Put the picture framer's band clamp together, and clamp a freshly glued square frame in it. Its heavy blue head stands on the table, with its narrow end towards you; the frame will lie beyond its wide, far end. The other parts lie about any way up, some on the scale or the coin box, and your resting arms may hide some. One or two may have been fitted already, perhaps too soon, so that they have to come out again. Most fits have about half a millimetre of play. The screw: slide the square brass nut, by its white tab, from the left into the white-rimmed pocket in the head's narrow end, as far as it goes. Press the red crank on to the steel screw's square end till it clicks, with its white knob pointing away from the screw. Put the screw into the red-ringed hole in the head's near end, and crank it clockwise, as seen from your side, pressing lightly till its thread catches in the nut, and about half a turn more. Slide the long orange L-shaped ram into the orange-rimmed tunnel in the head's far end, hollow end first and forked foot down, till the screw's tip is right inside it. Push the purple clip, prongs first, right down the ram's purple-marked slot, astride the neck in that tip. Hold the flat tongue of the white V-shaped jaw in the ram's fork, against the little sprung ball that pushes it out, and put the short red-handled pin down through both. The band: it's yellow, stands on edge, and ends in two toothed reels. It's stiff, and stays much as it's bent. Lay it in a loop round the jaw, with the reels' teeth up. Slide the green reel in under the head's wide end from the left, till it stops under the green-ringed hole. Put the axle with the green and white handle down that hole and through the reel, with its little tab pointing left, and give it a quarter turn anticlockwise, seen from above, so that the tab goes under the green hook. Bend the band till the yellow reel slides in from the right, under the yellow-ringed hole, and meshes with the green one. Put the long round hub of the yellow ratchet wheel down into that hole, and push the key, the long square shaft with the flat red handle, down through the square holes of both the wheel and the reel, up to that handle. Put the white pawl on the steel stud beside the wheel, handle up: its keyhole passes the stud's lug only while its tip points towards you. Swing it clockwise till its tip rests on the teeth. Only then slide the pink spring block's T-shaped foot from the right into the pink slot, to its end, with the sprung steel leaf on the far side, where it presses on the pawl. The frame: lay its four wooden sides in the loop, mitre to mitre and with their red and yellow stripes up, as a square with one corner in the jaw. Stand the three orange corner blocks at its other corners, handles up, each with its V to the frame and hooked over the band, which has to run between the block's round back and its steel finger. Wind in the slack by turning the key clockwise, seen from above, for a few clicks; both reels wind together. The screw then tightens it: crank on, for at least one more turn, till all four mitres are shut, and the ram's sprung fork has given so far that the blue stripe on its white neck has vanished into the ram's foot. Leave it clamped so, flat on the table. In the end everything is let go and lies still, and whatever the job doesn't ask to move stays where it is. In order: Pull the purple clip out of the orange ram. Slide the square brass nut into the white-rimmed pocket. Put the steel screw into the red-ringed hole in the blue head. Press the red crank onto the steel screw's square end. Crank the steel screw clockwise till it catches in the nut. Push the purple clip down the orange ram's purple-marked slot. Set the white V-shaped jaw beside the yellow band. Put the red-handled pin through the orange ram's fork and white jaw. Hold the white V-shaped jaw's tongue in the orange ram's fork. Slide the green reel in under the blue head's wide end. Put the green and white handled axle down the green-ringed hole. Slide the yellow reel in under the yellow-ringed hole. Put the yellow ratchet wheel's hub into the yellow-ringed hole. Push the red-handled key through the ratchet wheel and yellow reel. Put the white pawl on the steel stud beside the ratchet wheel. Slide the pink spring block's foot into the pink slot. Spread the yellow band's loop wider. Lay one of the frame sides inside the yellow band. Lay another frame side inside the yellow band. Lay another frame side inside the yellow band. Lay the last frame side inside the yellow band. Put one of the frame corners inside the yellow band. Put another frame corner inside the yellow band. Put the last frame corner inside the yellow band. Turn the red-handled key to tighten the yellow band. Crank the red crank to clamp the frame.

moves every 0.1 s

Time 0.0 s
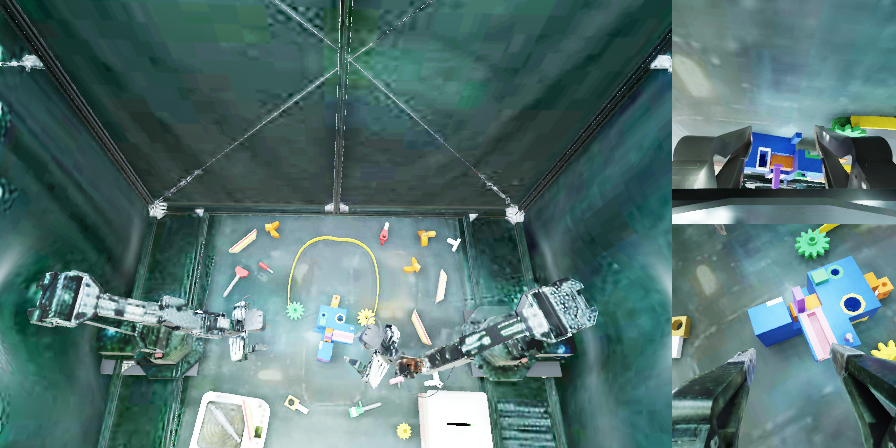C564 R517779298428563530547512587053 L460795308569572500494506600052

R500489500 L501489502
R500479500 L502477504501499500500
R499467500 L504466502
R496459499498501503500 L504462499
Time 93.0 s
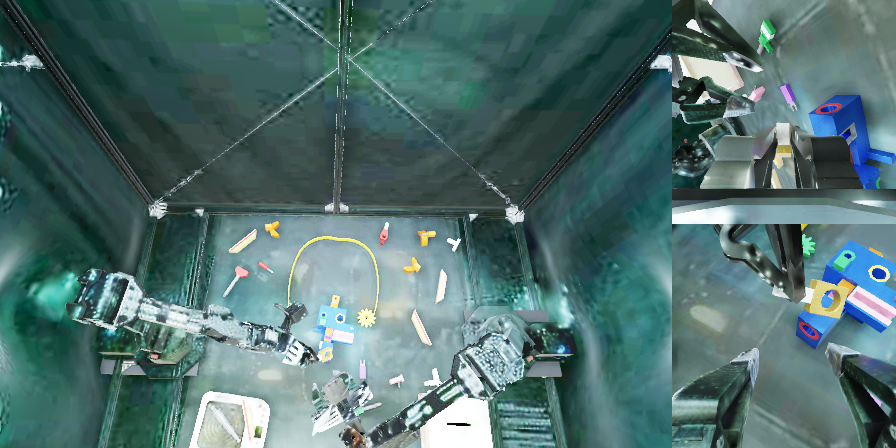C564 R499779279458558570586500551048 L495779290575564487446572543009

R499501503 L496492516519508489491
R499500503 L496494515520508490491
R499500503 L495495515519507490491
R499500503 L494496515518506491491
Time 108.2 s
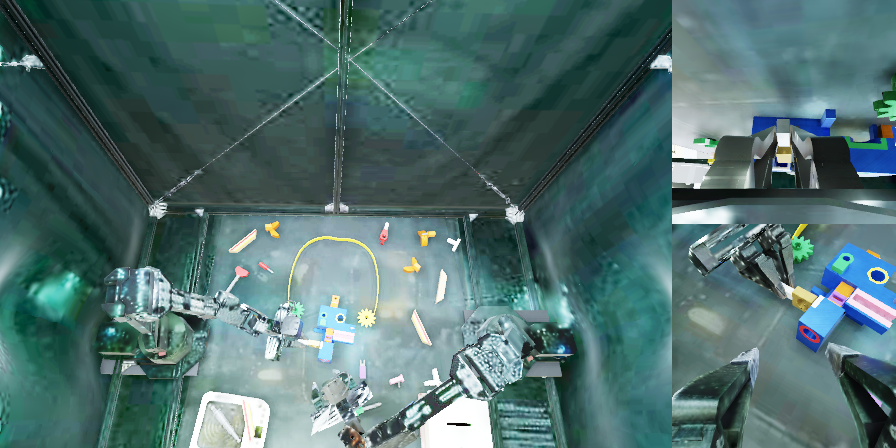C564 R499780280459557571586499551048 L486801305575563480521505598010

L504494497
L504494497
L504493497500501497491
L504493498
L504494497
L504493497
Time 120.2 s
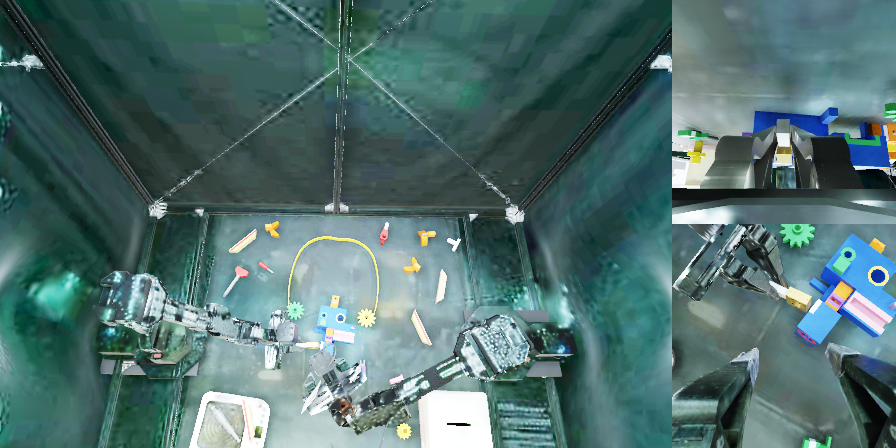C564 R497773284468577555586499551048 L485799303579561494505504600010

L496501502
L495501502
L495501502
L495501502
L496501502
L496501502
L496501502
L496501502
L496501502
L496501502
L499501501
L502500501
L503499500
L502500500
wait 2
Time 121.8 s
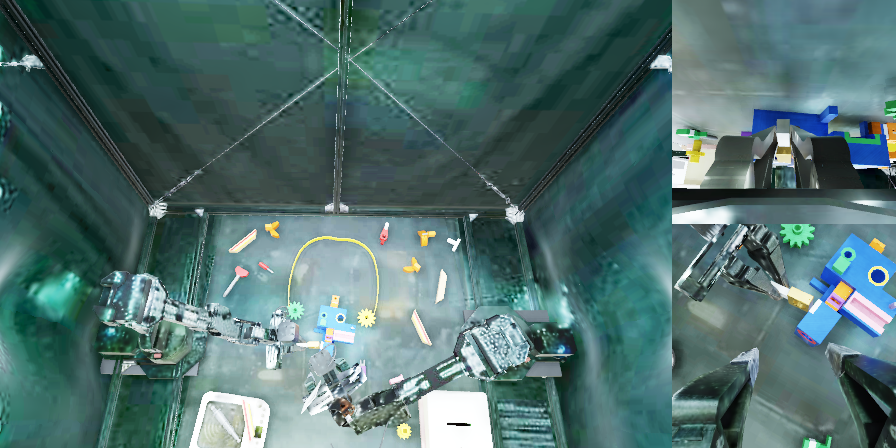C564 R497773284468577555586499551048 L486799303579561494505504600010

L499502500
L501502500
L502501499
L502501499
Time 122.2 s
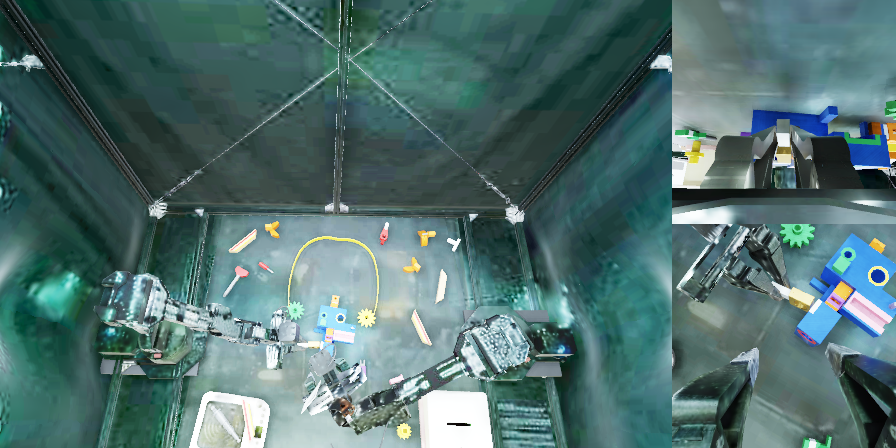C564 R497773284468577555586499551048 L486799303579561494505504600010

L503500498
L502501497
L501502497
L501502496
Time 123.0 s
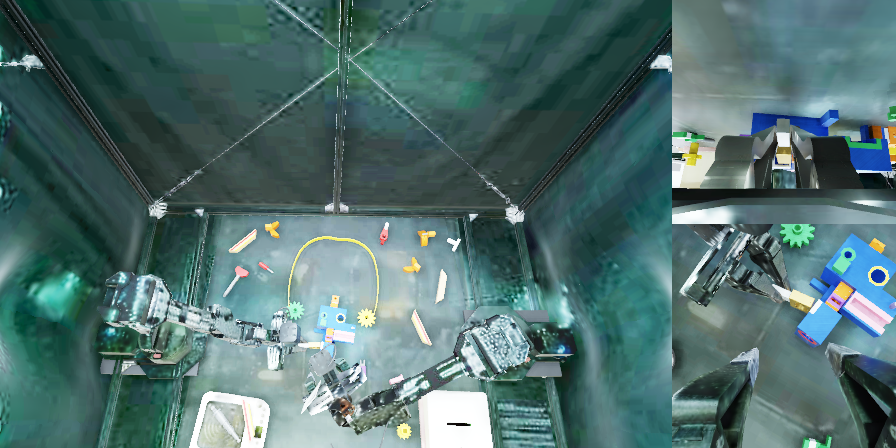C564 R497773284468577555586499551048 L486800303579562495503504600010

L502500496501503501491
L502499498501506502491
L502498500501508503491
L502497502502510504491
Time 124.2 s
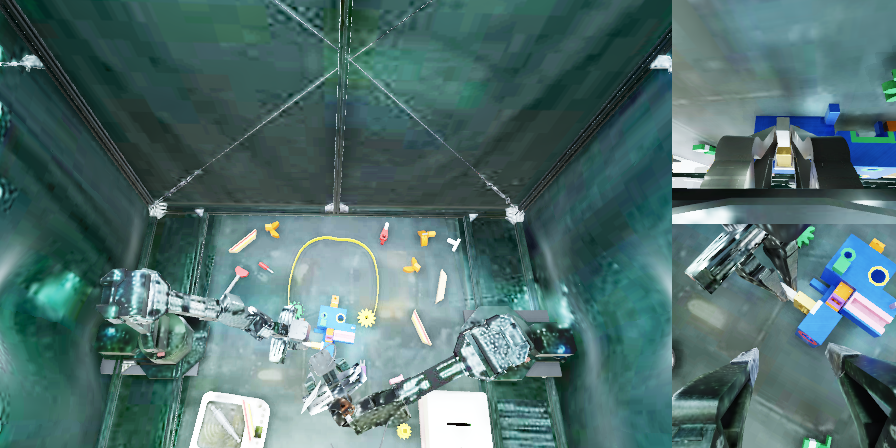C564 R497773284468577555586499551048 L488800303569570482522503598010

L501497500
L501497500
L500498500
L500497500
L500498500
L500497500
L500497500
L500497500
L500497500
L500497500
L502498500
L504497500501501499491
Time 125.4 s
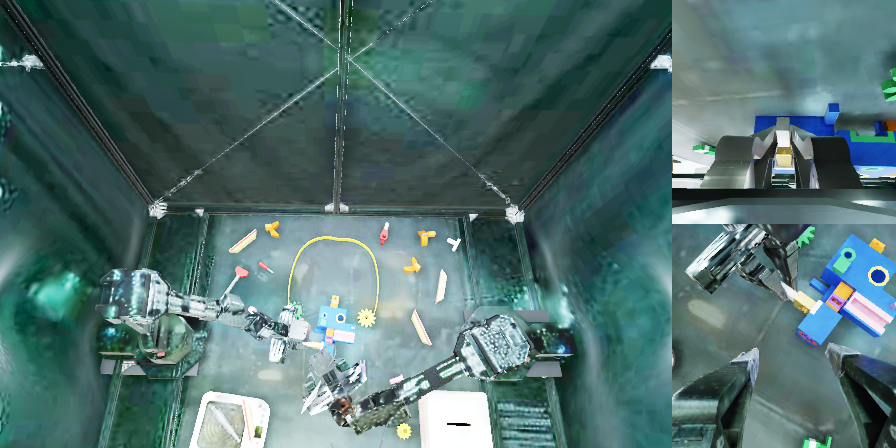C564 R497773284468577555586499551048 L488800303569570482522503597010

L506497499
L507498499500500501491
L506497499
L504498500
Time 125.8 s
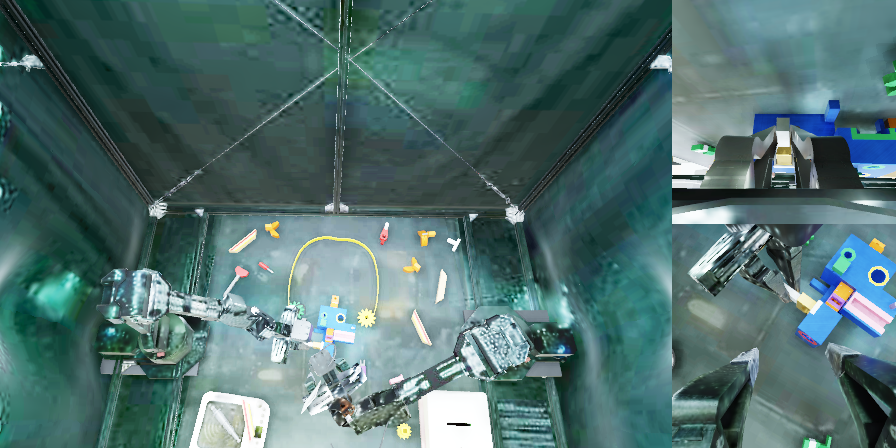C564 R497773284468577555586499551048 L489799303568571482522503597010

L503498500
L503498500
L502498500
L502498500
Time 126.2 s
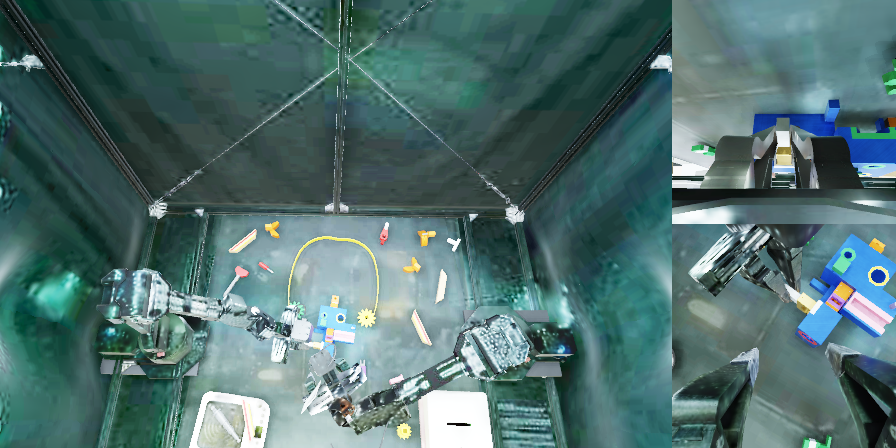C564 R497773284468577555586499551048 L489799303568571482522503597010

L502498500
L502498500
L502498500
L502498500
L502498500
L502498500
L502498500
L502498500
L502499500
L502499500500500498491
L500499500
L501500499
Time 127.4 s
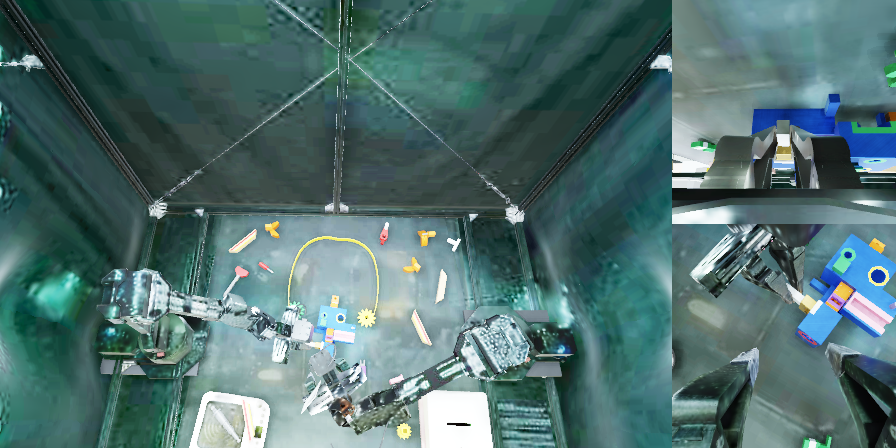C564 R497773284468577555586499551048 L490799303569570483522502597010

L501502499
L502502499
L502502499500501502491
L501502500
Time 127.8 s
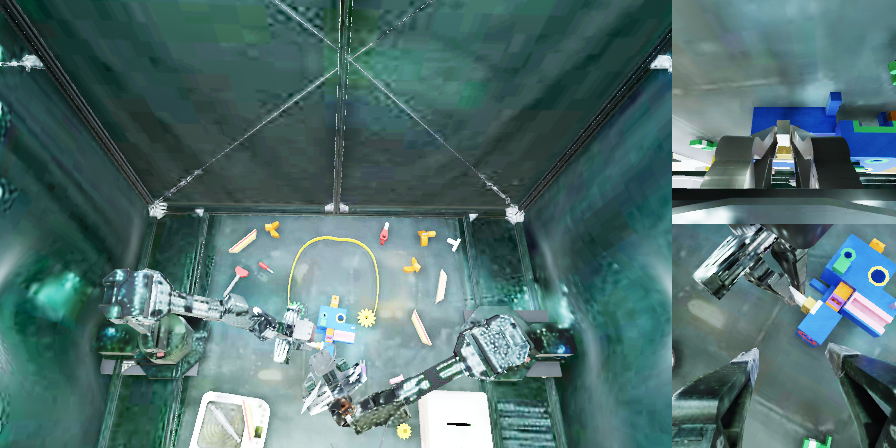C564 R497773284468577555586499551048 L491798303569570482522503597010

L500502500
L499502500
L499502500
hold
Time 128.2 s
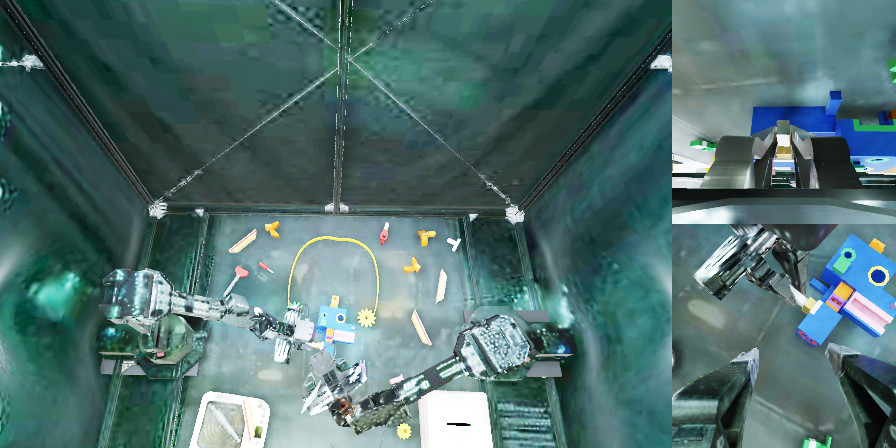C564 R497773284468577555586499551048 L491798303569570482523503597010

L499502500
L499502500
L499502500
L499502500
L499502500
L499502500
L499502500
hold
L498502500
L502502499500499500491
L505502499500499499491
L506502499
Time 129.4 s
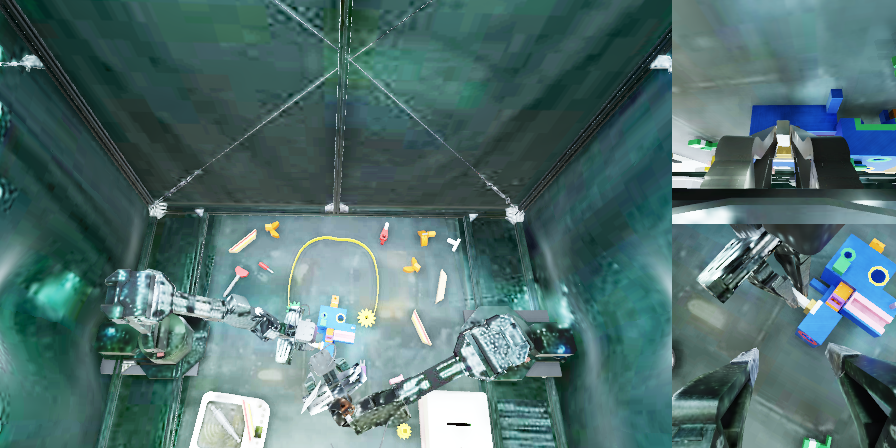C564 R497773284468577555586499551048 L493799303569570482522503597010

L506501499500498499491
L507501499
L506502500499498499491
L503502500
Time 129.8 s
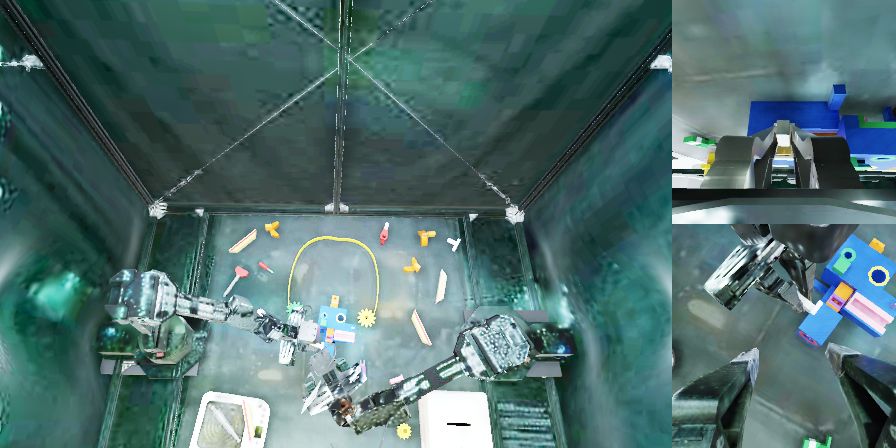C564 R497773284468577555586499551048 L495799302570569483521503598010

L502502500
hold
hold
hold
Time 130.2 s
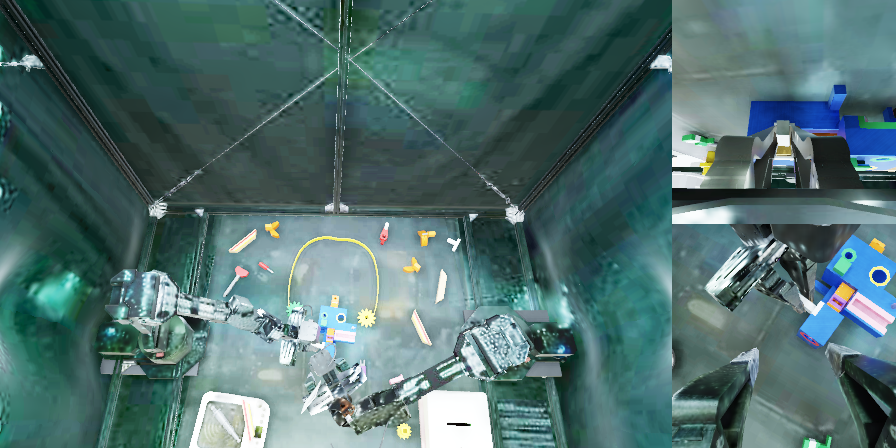C564 R497773284468577555586499551048 L495799302571568483520503598010

hold
L501501500501500500514
L501501500501500500513
L500502500500500501510
L498503500
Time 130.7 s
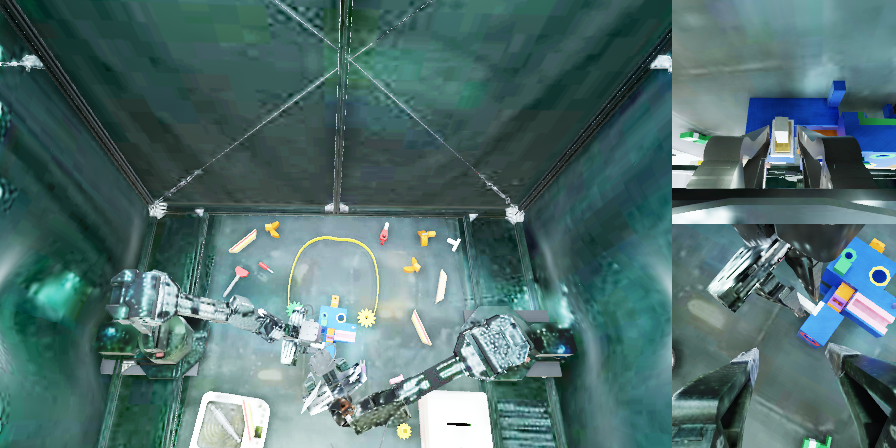C564 R497773284468577555586499551048 L496798302571568483520503598021

L497503500
L497503500
L497503500
L497503500
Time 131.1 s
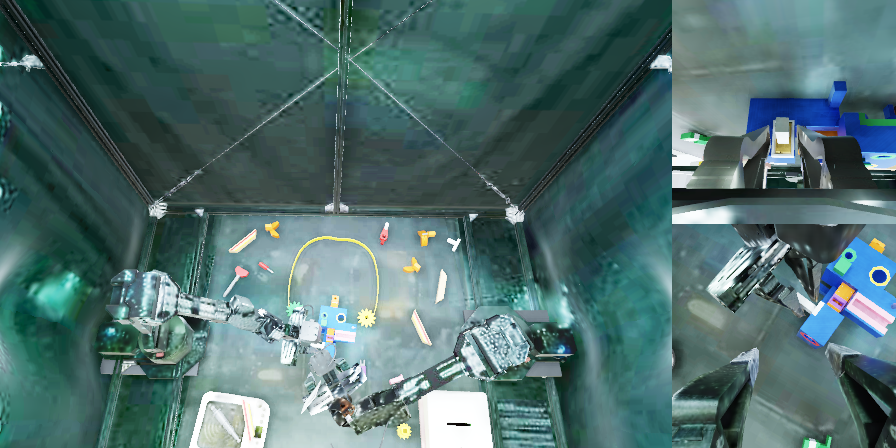C564 R497773284468577555586499551048 L496798302571568483520503598021

L497503500
L497503500
L497503501
L497503501
L497503500
L497503500
L497503500
L497503500
L497503500
L497503501
L498502500
L498502500
L498502500
L498502500
L498502500
L498502500
L498502500
L498502500
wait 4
L498493501
L496486501
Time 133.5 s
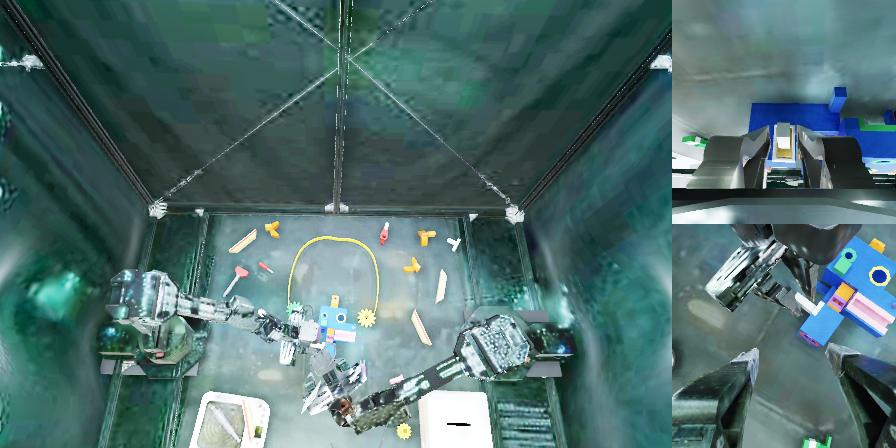C564 R497773284468577555586499551048 L495799302570569483520504598021

L496480502
L496477503
L499470511503498496500
L502464520505495494500
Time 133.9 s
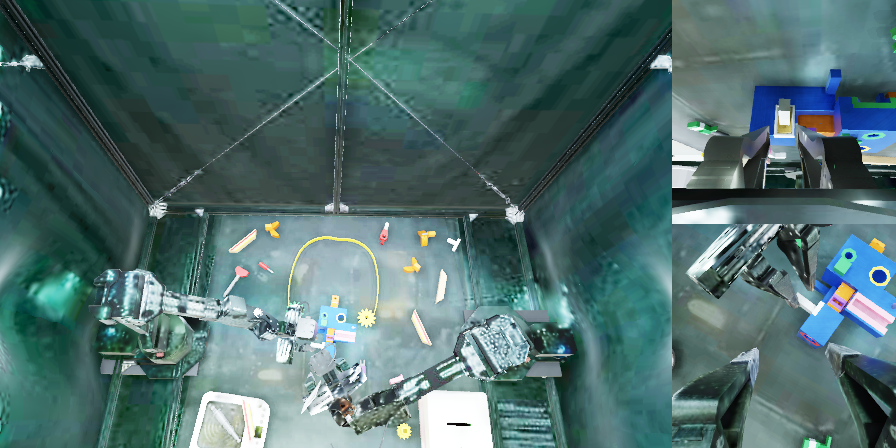C564 R497773284468577555586499551048 L493793303570569484519504598021

L503470520504495494500
L505468522504494492507
L506465525504491491507
L506461529504489490500
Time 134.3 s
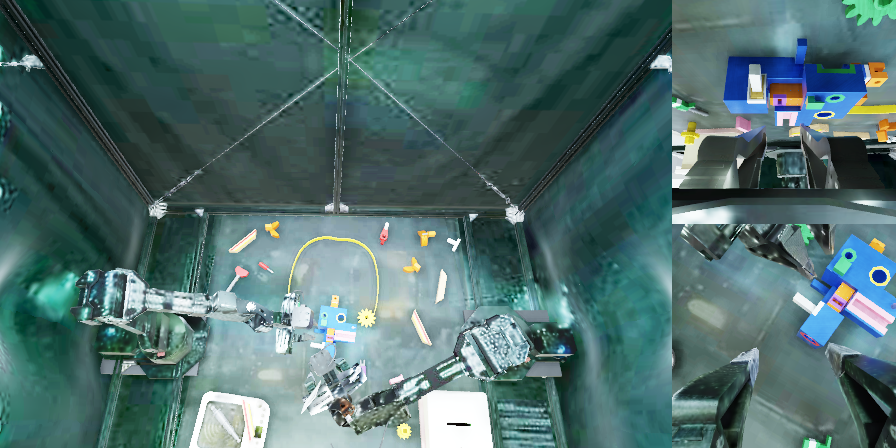C564 R497773284468577555586499551048 L494783309576565492511499599027

L505470522503492492500
L504468521503491492500
L503463523503489492500
L502458525504487491500
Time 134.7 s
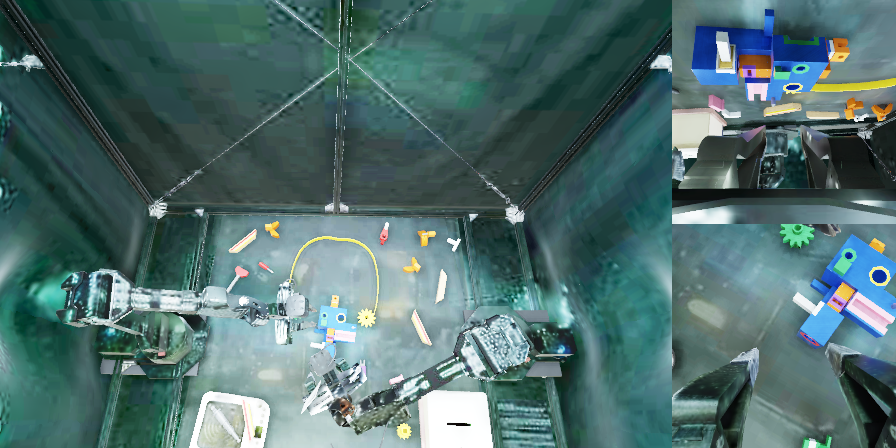C564 R497773284468577555586499551048 L493773318581558505499493600027

L499455524503486491506
L495454521503484491506
L495458517502486493500
L490464504501487497505
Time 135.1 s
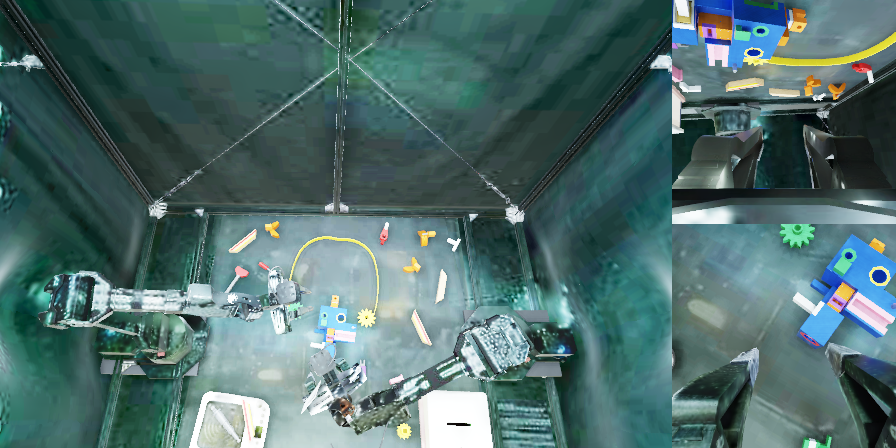C564 R497773284468577555586499551048 L491761325583552522480490597034

L485468494498486501500
L482480478497490507505
L482492469496494512500
L486498472496497511500
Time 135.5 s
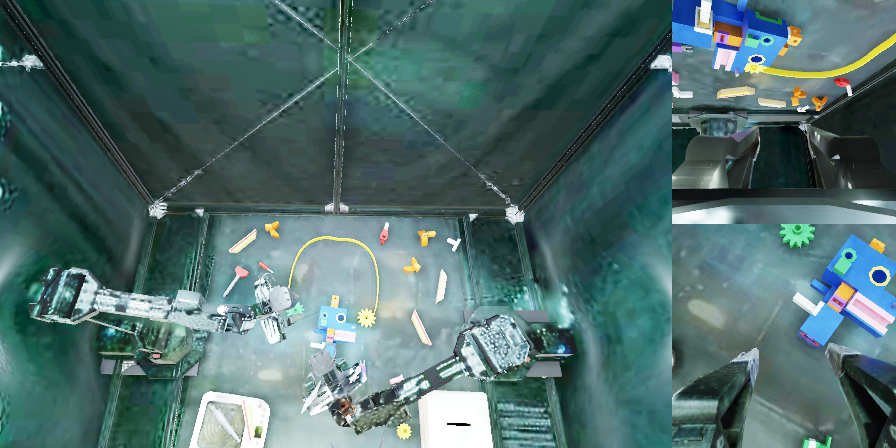C564 R497773284468577555586499551048 L484757319574560530470489595039

L487502471496500511500
L486504469497502512500
L487505469498503512500
L487506467498505512505
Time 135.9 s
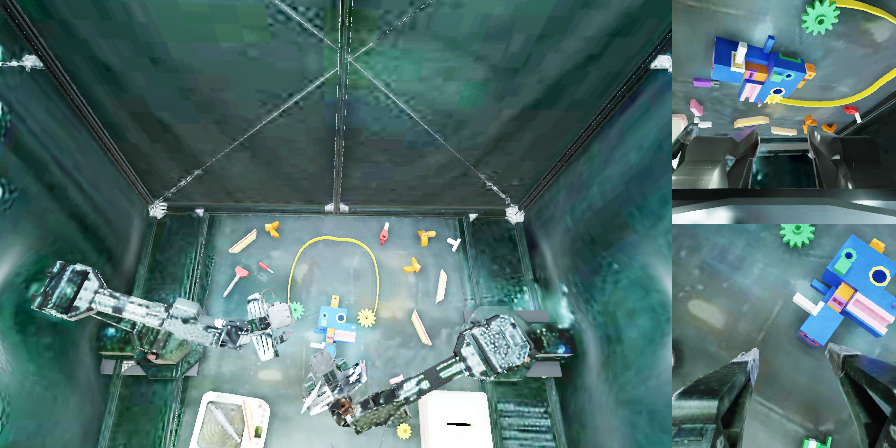C564 R497773284468577555586499551048 L478760309564572527473488596040

L486508466498506514505
L488507470499506512500
L486507469499507512500
L484508468500508514500
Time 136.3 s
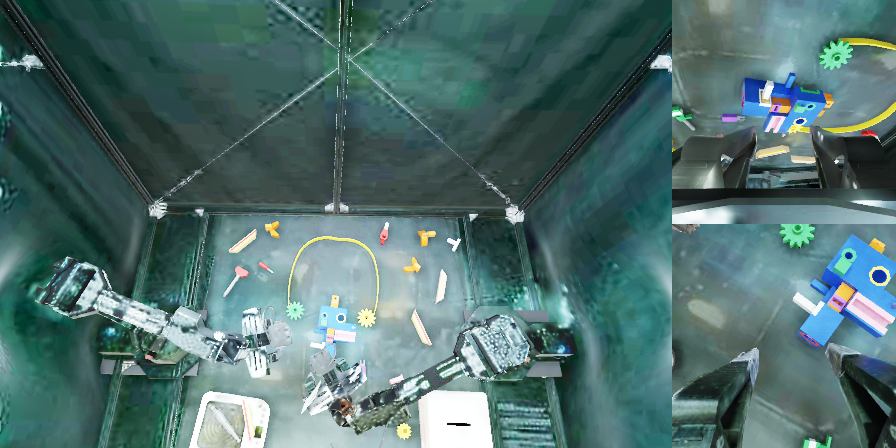C564 R497773284468577555586499551048 L471765299552583522483485597044

L487506472500507512500
L487506473500507511500
L487505474500507511500
L487505475501508510500
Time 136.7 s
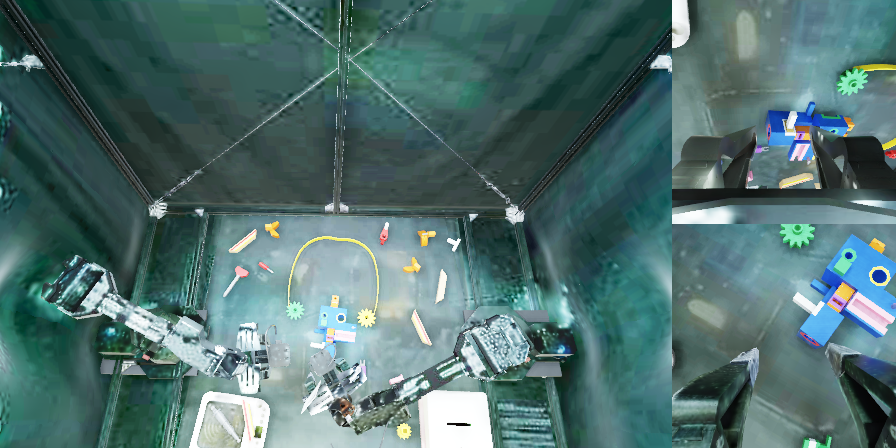C564 R497773284468577555586499551048 L466768292542589519492483598044

L493501482500505506500
R498502498499498500500 L494500485500504505500
R497505497499496499500 L495500486500504505500
R497506496499495499500 L495500486501505505500
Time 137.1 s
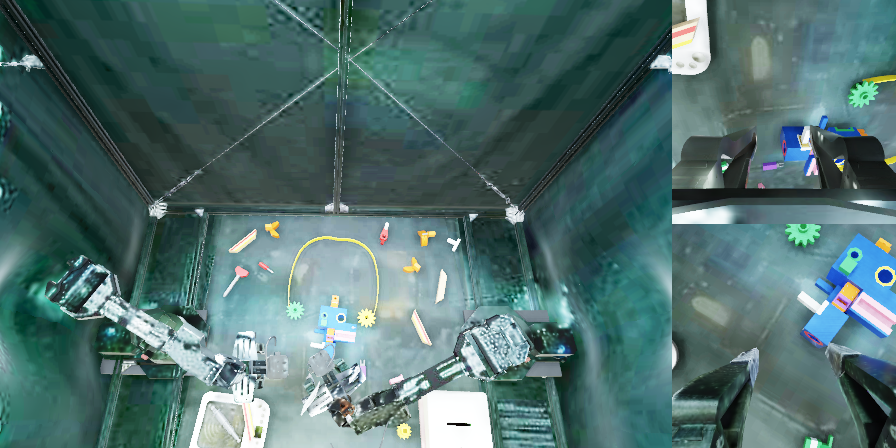C564 R496773284466577554585500553048 L462770287534592517499482598044

R498506497499496498500 L496499488501504504500
R499506497499497498500 L497499490500504503500
R499506498499497498500 L498499490500503503500
R499507498499497499500 L499498490500503503500
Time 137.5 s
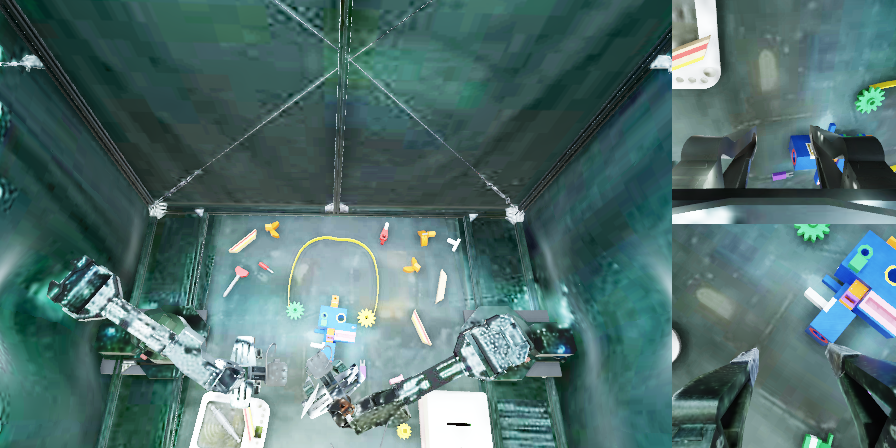C564 R496774282465578551582500557048 L460771284530594516503482598044

R499508499499497498500 L498498490500503502500
R500506500 L499498491
R500505501 L501497493
R500504501 L503497496
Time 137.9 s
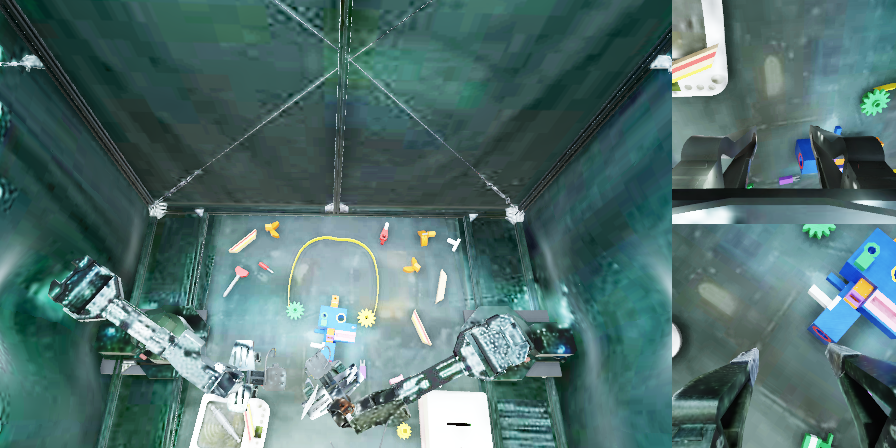C564 R495775282464579550581500559048 L458771282528595516506482598044

R500505501 L503497497
R500505501 L503497497
R501505501 L503497497
R501505501 L503497497
R501505501 L503497497
R500504501 L503497498
R500504501 L502498498
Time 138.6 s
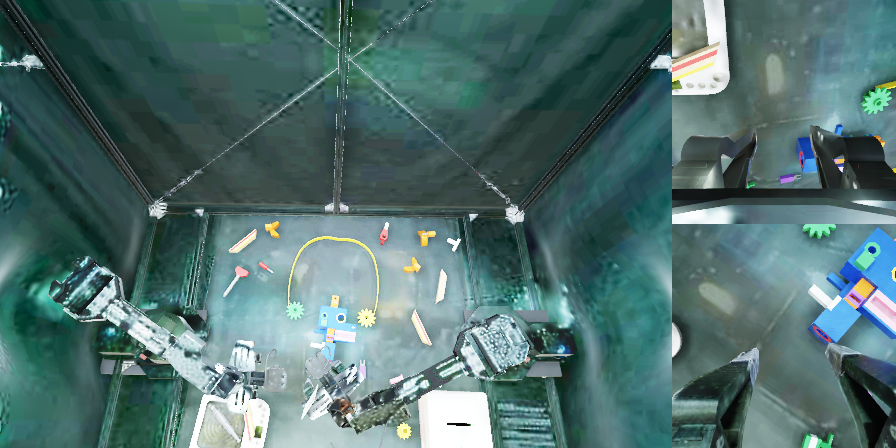C564 R495775282464579549581500559048 L459771282528595516507482598044

R501504501 L502498499
R501504501
R501504501
R500504501
R500504501
R501504501
R497512495498493498500 L490504490501505507500
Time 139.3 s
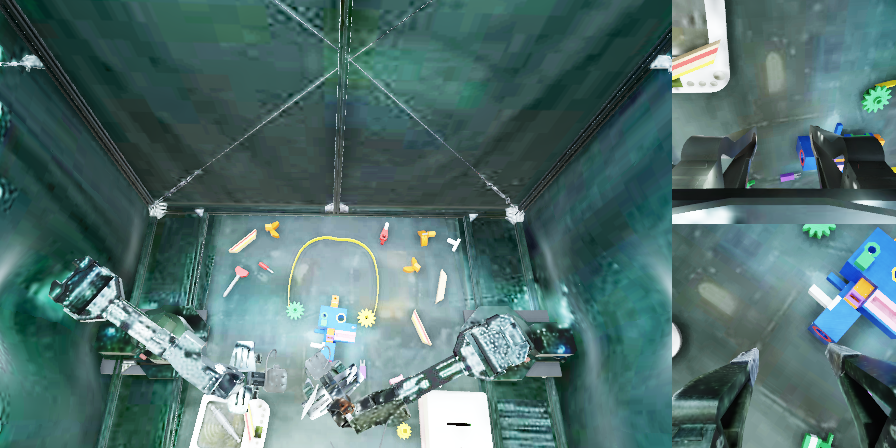C564 R495775282464579549581500559048 L459770281528595516507482598044

R492520488495485496500 L479508479502510513500
R490525484493481496500 L472511472503513517500
R490526483493480496500 L470510472503514518500
R490525482493480498500 L471510474503513518500
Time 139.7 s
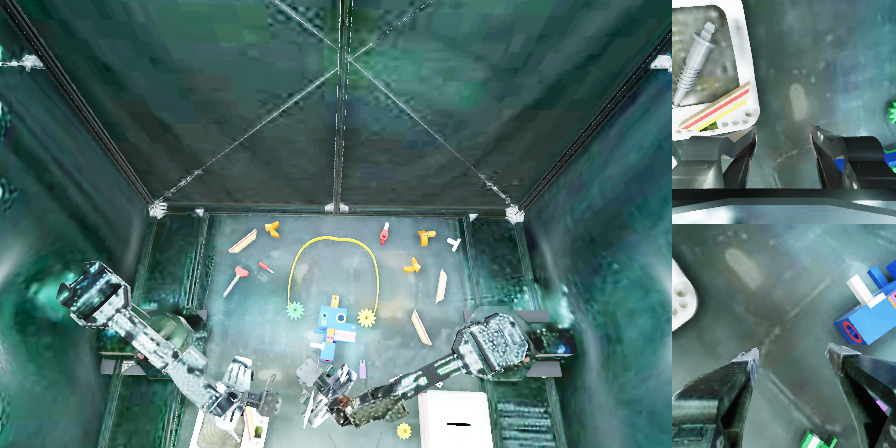C564 R491782276457584534564502577048 L450774272511598516526481595044

R490524480493480499500 L472510475503513518500
R490522480493479500500 L473510476503514518500
R490522480494479501500 L473510478503514518500
R490520480494480503500 L475510479503513517500
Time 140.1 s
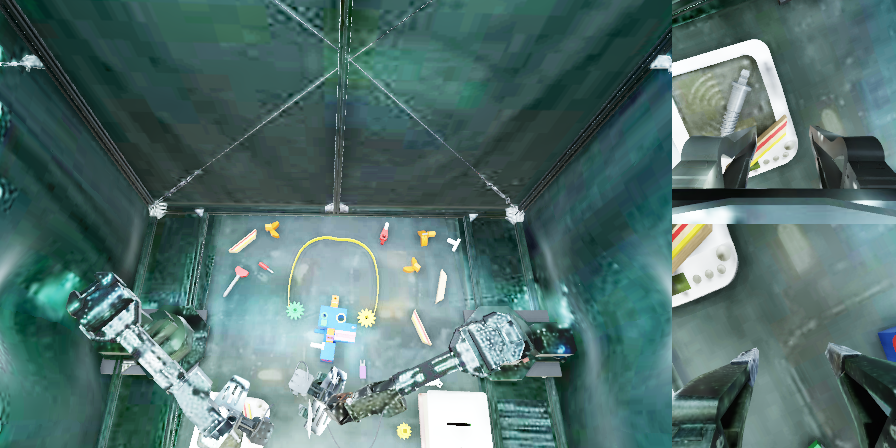C564 R487787269449585515541509591048 L441778264493598520546485588044

R489518480494481504500 L477510480503514517500
R489515481494481506500 L480512481503514517500
R489513482494481507500 L483513482503513518500
R488510484495482510500 L488513486502511516500
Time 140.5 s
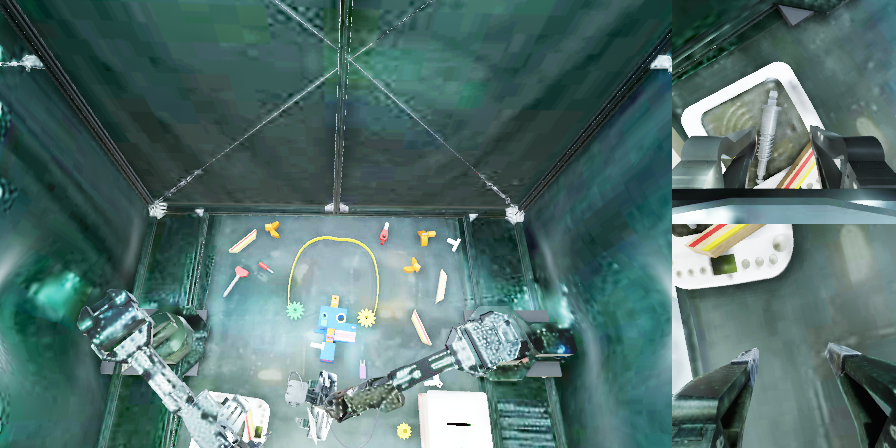C564 R483791263440580497516516597048 L435782258477594527562493578044

R487507486495483511500 L492512488501509514500
R487505487497484513500 L496507493500505508500
R487503490497485514500 L497502496500502504500
R487500493499487516500 L498499499
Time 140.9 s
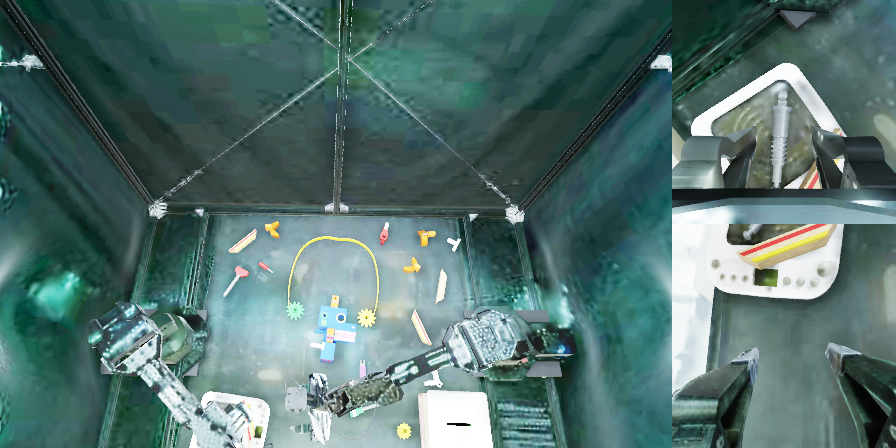C564 R478791258430569481493519598048 L435785256470591530567498574044

R487497497499489517500 L497498499
R487496501501490519500 L498499500
R487494503502492520500 L498499500
R488494507502497518500 L498499500
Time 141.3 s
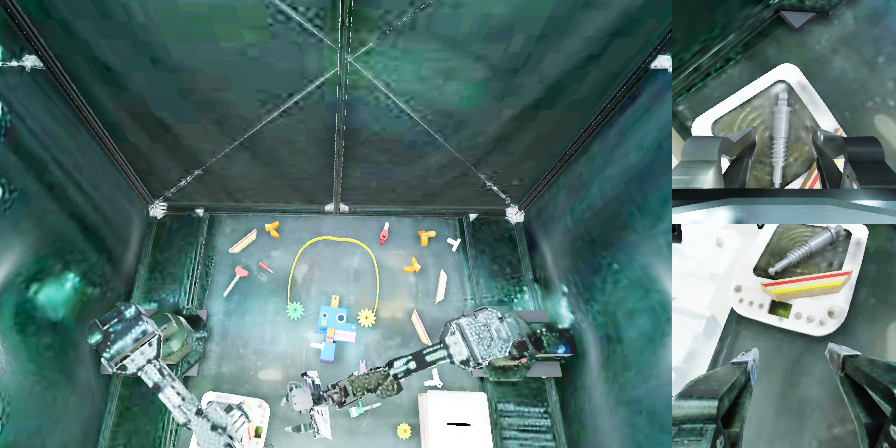C564 R474787258419552473475511596048 L434785256470591530568498574044

R491494509501500514500 L498499500
R494496508501500511500 L498499500
R495498507501500508500 L498499500
R496500506501501506500 L498499500
